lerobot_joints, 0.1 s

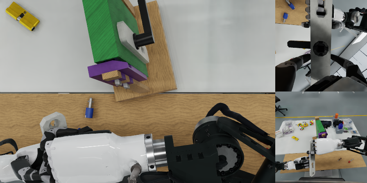R joints 60 -30 15 101 -135 -33 26, 238 70 331, 11 75 -65, -50 61 61, 37, tips -3 107 205, -4 164 212, -13 120 143, -34 125 144, -52 130 146. L joints -28 54 1 -100 1 -42 -19, 203 96 273, 1 -73 68, 49 -60 -64, 50, tips 11 100 207, 12 170 214, 20 119 144, 41 125 145, 59 131 146. Camera 317 -162 859, 6 22 -97, 12 -97 -21
{"right_j1.pos": 59.6, "right_j2.pos": -29.6, "right_j3.pos": 15.3, "right_j4.pos": 101.4, "right_j5.pos": -135.1, "right_j6.pos": -33.2, "right_j7.pos": 25.8, "right_grip.pos": 35, "right_thumb_x.pos": -3.2, "right_thumb_y.pos": 106.9, "right_thumb_z.pos": 204.9, "right_index_x.pos": -4.0, "right_index_y.pos": 164.4, "right_index_z.pos": 211.7, "right_middle_x.pos": -12.8, "right_middle_y.pos": 120.2, "right_middle_z.pos": 143.4, "right_ring_x.pos": -33.8, "right_ring_y.pos": 124.5, "right_ring_z.pos": 144.4, "right_little_x.pos": -51.9, "right_little_y.pos": 130.4, "right_little_z.pos": 146.2, "left_j1.pos": -27.5, "left_j2.pos": 53.5, "left_j3.pos": 0.6, "left_j4.pos": -99.6, "left_j5.pos": 1.3, "left_j6.pos": -42.4, "left_j7.pos": -18.5, "left_grip.pos": 48, "left_thumb_x.pos": 10.7, "left_thumb_y.pos": 99.7, "left_thumb_z.pos": 207.4, "left_index_x.pos": 12.3, "left_index_y.pos": 170.2, "left_index_z.pos": 213.9, "left_middle_x.pos": 20.2, "left_middle_y.pos": 119.3, "left_middle_z.pos": 144.0, "left_ring_x.pos": 40.6, "left_ring_y.pos": 125.4, "left_ring_z.pos": 144.9, "left_little_x.pos": 58.5, "left_little_y.pos": 130.7, "left_little_z.pos": 145.6}

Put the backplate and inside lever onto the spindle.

{"right_j1.pos": 59.6, "right_j2.pos": -29.6, "right_j3.pos": 15.3, "right_j4.pos": 101.4, "right_j5.pos": -135.1, "right_j6.pos": -33.2, "right_j7.pos": 25.8, "right_grip.pos": 0, "right_thumb_x.pos": -3.2, "right_thumb_y.pos": 106.6, "right_thumb_z.pos": 204.9, "right_index_x.pos": -4.0, "right_index_y.pos": 164.1, "right_index_z.pos": 211.7, "right_middle_x.pos": -12.8, "right_middle_y.pos": 120.2, "right_middle_z.pos": 143.4, "right_ring_x.pos": -33.8, "right_ring_y.pos": 124.5, "right_ring_z.pos": 144.4, "right_little_x.pos": -51.9, "right_little_y.pos": 130.4, "right_little_z.pos": 146.2, "left_j1.pos": -27.1, "left_j2.pos": 53.5, "left_j3.pos": 0.6, "left_j4.pos": -100.8, "left_j5.pos": 1.3, "left_j6.pos": -41.5, "left_j7.pos": -19.2, "left_grip.pos": 54, "left_thumb_x.pos": 10.7, "left_thumb_y.pos": 100.5, "left_thumb_z.pos": 207.4, "left_index_x.pos": 12.3, "left_index_y.pos": 169.5, "left_index_z.pos": 213.7, "left_middle_x.pos": 20.2, "left_middle_y.pos": 119.3, "left_middle_z.pos": 143.8, "left_ring_x.pos": 40.6, "left_ring_y.pos": 125.4, "left_ring_z.pos": 144.9, "left_little_x.pos": 58.5, "left_little_y.pos": 130.7, "left_little_z.pos": 145.6}
